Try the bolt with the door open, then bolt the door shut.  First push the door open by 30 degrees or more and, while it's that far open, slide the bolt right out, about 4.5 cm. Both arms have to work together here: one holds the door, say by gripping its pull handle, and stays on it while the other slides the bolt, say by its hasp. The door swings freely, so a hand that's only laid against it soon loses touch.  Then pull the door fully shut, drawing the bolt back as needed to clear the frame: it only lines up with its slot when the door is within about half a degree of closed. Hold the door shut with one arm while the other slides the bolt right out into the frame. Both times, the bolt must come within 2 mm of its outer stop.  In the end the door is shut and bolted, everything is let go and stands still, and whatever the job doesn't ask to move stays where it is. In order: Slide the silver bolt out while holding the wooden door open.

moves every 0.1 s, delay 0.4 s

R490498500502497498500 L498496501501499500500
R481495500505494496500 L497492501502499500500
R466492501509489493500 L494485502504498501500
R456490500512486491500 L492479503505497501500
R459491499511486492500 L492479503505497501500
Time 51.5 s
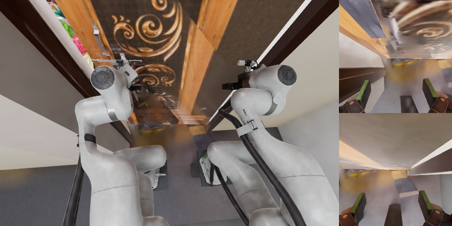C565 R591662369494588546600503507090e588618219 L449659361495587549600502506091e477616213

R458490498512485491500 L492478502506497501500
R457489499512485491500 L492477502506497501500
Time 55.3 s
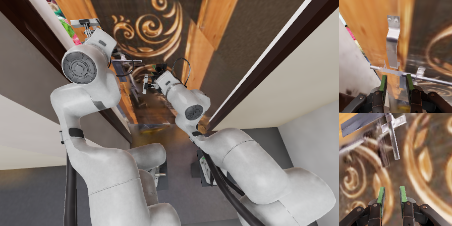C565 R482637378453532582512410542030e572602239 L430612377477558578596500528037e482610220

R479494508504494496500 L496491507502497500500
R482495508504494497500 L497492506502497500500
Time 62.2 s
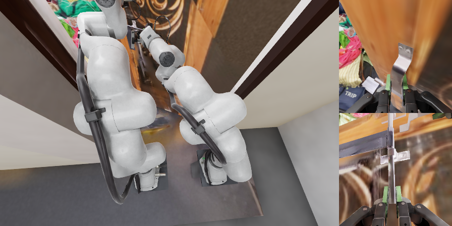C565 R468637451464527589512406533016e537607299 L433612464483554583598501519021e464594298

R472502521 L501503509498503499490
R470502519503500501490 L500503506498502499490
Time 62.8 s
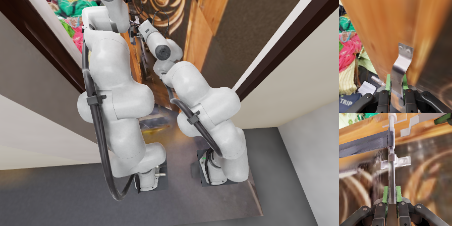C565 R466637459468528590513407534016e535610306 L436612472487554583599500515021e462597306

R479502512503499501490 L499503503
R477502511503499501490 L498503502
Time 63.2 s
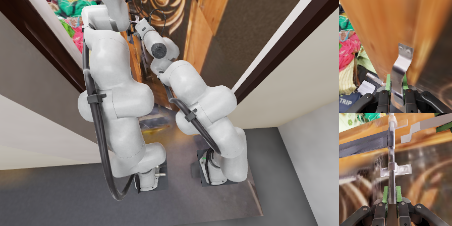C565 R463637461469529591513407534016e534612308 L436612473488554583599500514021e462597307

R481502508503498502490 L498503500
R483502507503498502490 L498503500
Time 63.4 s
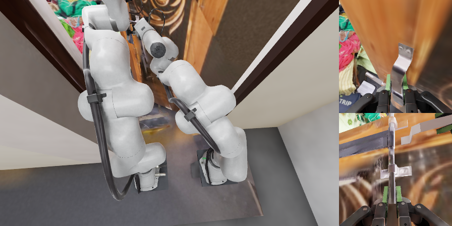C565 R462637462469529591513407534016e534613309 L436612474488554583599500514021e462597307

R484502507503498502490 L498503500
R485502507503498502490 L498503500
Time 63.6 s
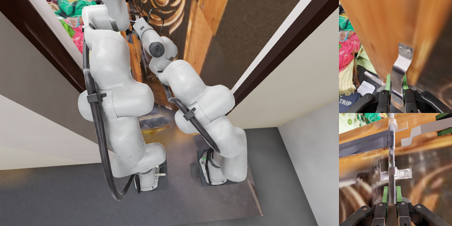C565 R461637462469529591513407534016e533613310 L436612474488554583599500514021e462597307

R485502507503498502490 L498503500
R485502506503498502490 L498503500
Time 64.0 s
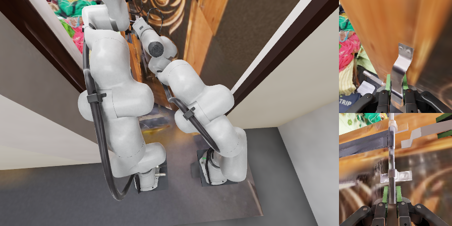C565 R460637463469529591513407534016e533614310 L436612474488554583599500514021e462597307

R485502503503498501490 L497503497
R484502503503498501490 L496503497
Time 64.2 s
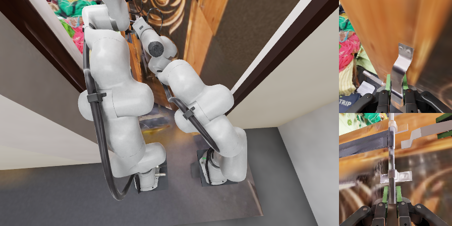C565 R461637463469528591513407534016e533614311 L437612474489554583599500514021e461597307

R484502503503498501490 L496503497
R484502503503498501490 L497503497
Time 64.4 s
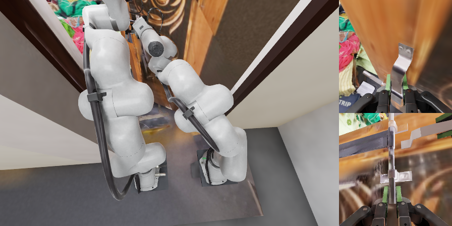C565 R461637463469528591513407534016e533614311 L437612474489554583599500514021e461598308

R484502503503498501490 L497503497
R497501499503498501490 L498502498
R509500495503498501490 L499501500
R513500487503498501490 L496501494
R517501480503497501490 L494501488
R516501469502497500490 L490501475500496500490
R512501460501495500490 L486501463500494500490
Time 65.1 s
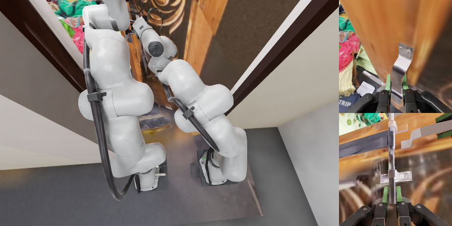C565 R461637463469528591513407533016e533614311 L437612474489554583599500514021e461598308

R506501451500494500490 L483501451500492500490
R503501446499493501490 L481501443500491500490
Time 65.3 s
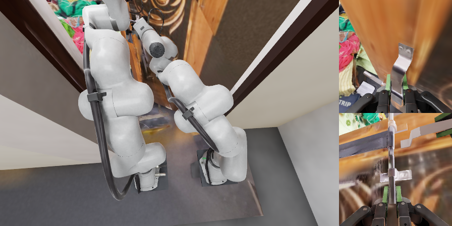C565 R462637462469527591513406532016e533614309 L437612474489554583599500514021e461597307

R502500448498493501490 L482500445501491500490
R502500448498493501490 L483500443501491501490
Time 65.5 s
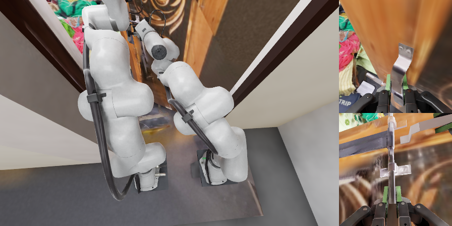C565 R464637459468526591512406531016e532613306 L436612472488555583599500514021e462596305

R504500448498492501490 L485500444502490501490
R505500448498492501490 L485500443502490501490
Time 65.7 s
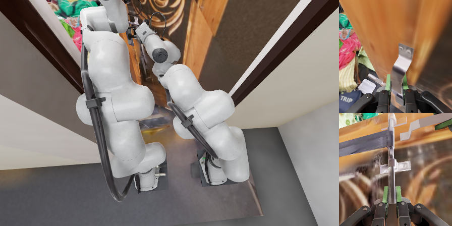C565 R464637454467525591511405530016e532611301 L434612466486556582599500517021e463594300

R507500459498493501490 L489500456503492501490
R507500459498493501490 L490500456503492501490
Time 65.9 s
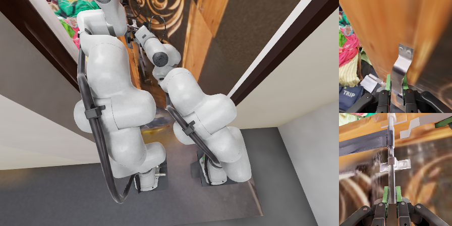C565 R462637448465526590510405531016e532610296 L432613459484556581598499520021e465592294

R508500459499493500490 L491500454503492502490
R508500455499493500490 L491500450503491502490
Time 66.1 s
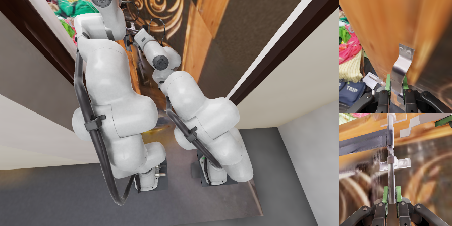C565 R462637442463526589509406531016e533608292 L430613452480557580597499524021e466591288

R508500464499494500490 L493500460503493501490
R507500462499493500490 L493500456503494501490
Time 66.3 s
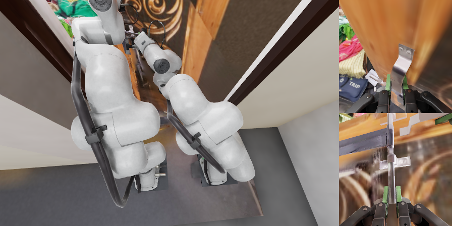C565 R461637437461526588509406532016e534607288 L428613446478557579596499527021e468590283

R507500460499493500490 L494499453503494501490
R508500456499492500490 L494499449503494502490
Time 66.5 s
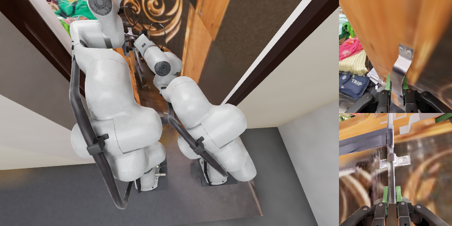C565 R461637432460527588508406532016e535605284 L427613441475557579595500530021e470589278

R507500464500493501490 L495499458503495502490
R506500462500492501490 L496499455502498502490
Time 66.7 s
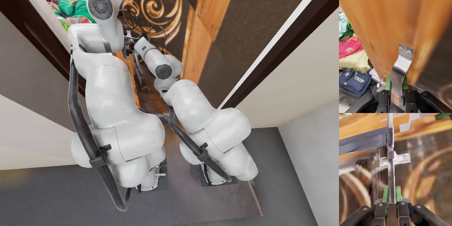C565 R461637427459527587507406533016e537604281 L426613435473557578594500533021e472589273

R506500461500492501490 L497499453
R507500457500492500490 L498499448502502502490
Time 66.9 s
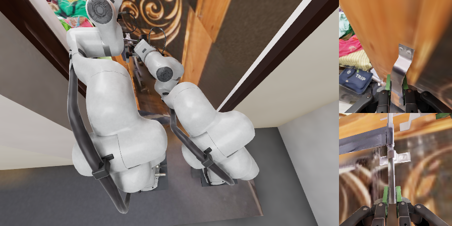C565 R461637423458528586506406533016e539603277 L426613430472557577594499535021e474589268

R507500465500493500490 L498499458502502502490
R506500463500493500490 L499499454502503501490
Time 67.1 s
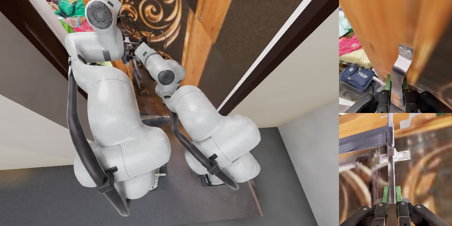C565 R461637418456528585505406534016e541602274 L425613424470556577593499537021e475590263

R507500461500493500490 L500499452501503501490
R508500457501493500490 L501499447501504501490
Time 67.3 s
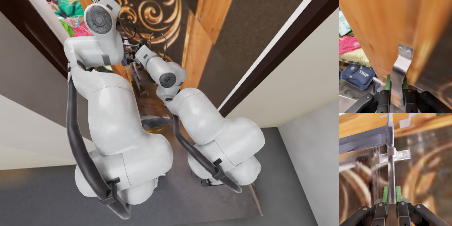C565 R462637413454529584504406534016e543601271 L425613418469556577593499537021e477591258

R508500466501494500490 L501499457501504501490
R509500464501494500490e523495479 L502499455502503501490
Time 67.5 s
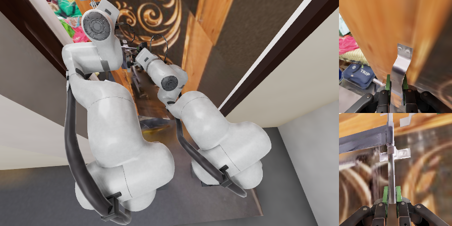C565 R462637409452529583503406534016e545600268 L424613413470556577593500537022e477592253

R510500463501494500490 L503499453502503500490
R511500459501494500490 L504499448502503500490
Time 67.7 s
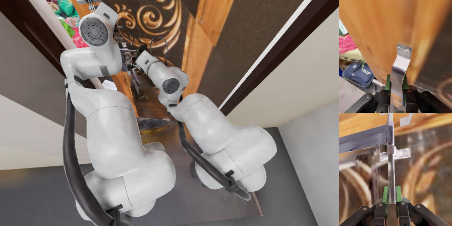C565 R462637404451530582502406535016e548599265 L424613407470556577593500536022e478594247

R511500467501495500490 L504499458502503500490
R512500465502495500490 L505499455502502500490
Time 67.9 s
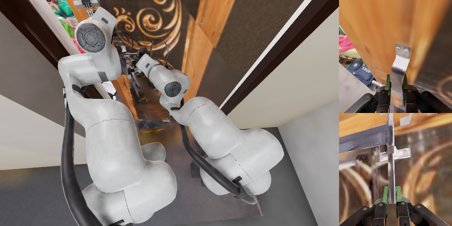C565 R462637399449530581501406535016e551599263 L424613401471556578594500535022e479596242

R513500463502495500490 L506499452502500501490
R513500468502496500490 L505499458
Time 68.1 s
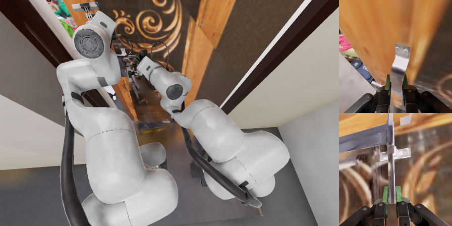C565 R462637395447530579500407536016e554598260 L425613396471556578594500535022e480598237

R514500466502496500490 L506499455502499501490
R515500465502496500490 L507499454
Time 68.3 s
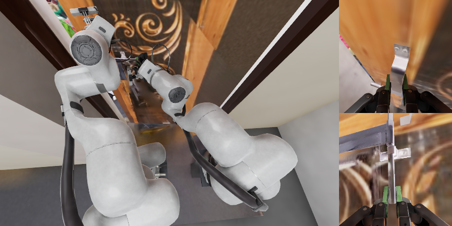C565 R462637390445531578499407536016e557597258 L425613390472556578594500534022e481601232

R516500466502496500490 L508499454502499501490
R516500466502496500490 L508499455502498501490
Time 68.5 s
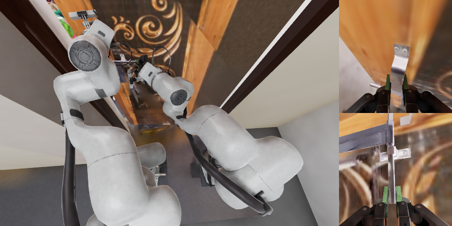C565 R463637386443531576498407536016e560597256 L425613385471556578594500535022e482604228

R516500470502497500490 L508499460
R515500474 L507499464
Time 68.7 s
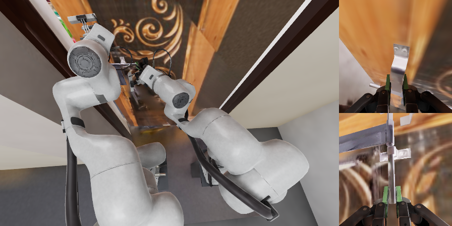C565 R463637382442531575497407536016e562597254 L426613380471556577593500536022e484607224

R515500478 L507499470
R515500482502499500490 L506498474502499502490
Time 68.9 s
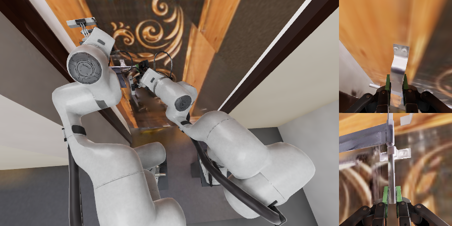C565 R464637378440531574496407536016e565597251 L427613375470556577593499537022e486611220

R515500485 L505499477
R515500487 L505498479502499502490
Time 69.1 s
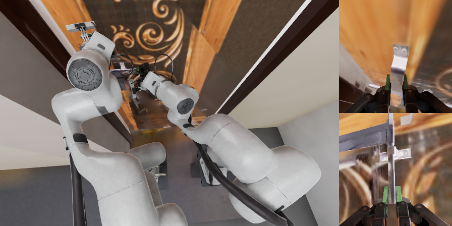C565 R464637374439531573495407535016e568597249 L428613371470556577593499537022e488614217

R510500490 L505498481
R505500492 L505499481502498502490
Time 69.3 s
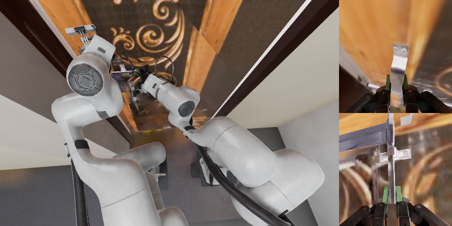C565 R465637372439531573494406535016e569598248 L428613368469556577593499538022e489617214

R494500492 L504498484
R485500493 L504499487
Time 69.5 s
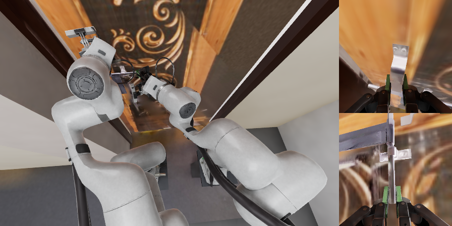C565 R465637370438530572494406534016e570598247 L429613366469556577592499538022e490619213

R486500495 L503499489
R483500495 L503499489
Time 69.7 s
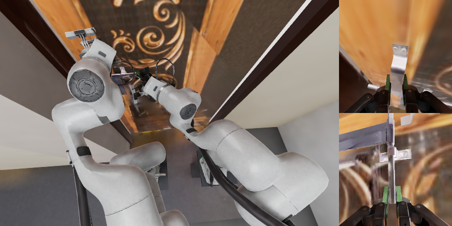C565 R465637369438530572494406534016e571598246 L429613365468556577592499538022e490620212

R484500495 L503499489
R484500495 L503499489
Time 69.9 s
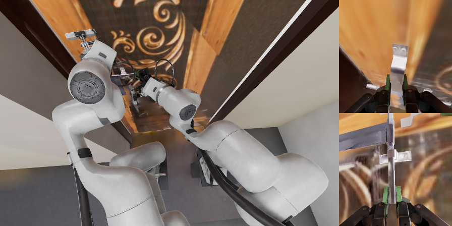C565 R463637369438530572494406534016e570599246 L429613364468556577592500539022e491620212

R486500495 L503499489
R489500495 L503499489
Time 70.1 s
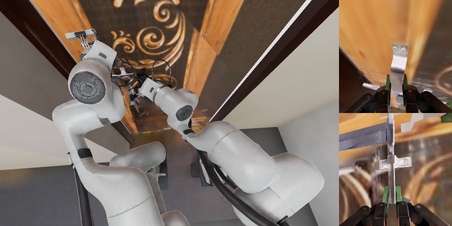C565 R460637368438530572494406534016e568599246 L429613364468556577592500539022e491621212

R491500496 L503499489
R492500496 L503499489
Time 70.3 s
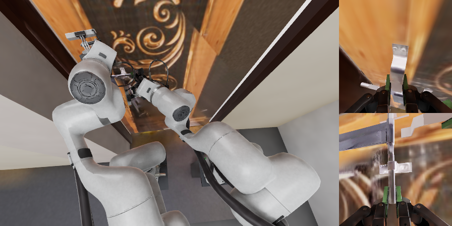C565 R457637368438530572494406534016e566600246 L429613364468556577592500539022e491621212

R489500495 L503499489
R486500495 L503499489
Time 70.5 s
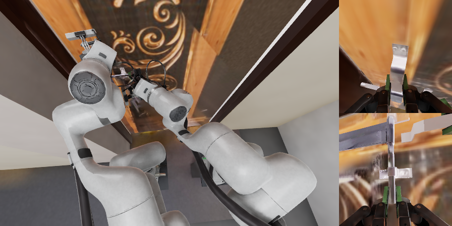C565 R455637367438530572494406534016e565600246 L429613364468556577592500539022e491621212

R484500494 L503499489
R484500494 L503499489
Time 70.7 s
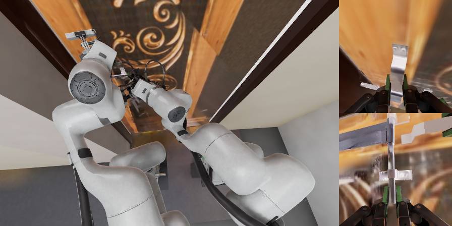C565 R455637367438530573494406533016e564600245 L429613364468556577592500539022e491621212

R484500494 L503499489
R484500494 L503499489
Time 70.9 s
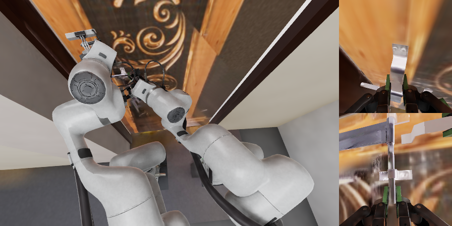C565 R455637367439530574494406533016e563601244 L429613364468556577592500539022e491621212

R484500494498498501490 L503499489
R484500494498498501490 L503499489
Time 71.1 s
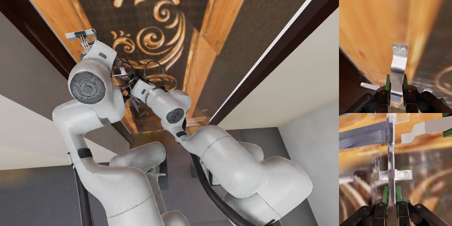C565 R455637367440529574494406533016e563602243 L429613364468556577592500539022e491621212

R484500494498498501490 L503499489
R484500494498498501490 L503499489
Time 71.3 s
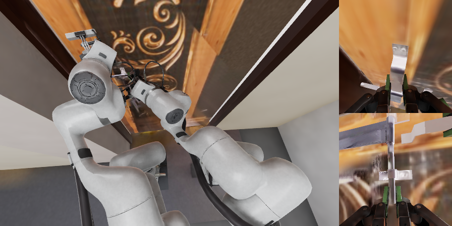C565 R455637367440529575494406532016e562602243 L429613364468556577592500539022e491621212

R484500494498498501490 L503499489
R484500494498498501490 L503499489
R484500494498498501490 L503499489
R484500494498498501490 L503499489
R484500494498498501490 L503499489
R484500494498498501490 L503499489
R484500494498498501515 L503499489501499501515
R484500494498498501515 L503499489501499501515
R484500494498498501515 L503499489501499501515
R491505498498499501507 L503497490502499501509
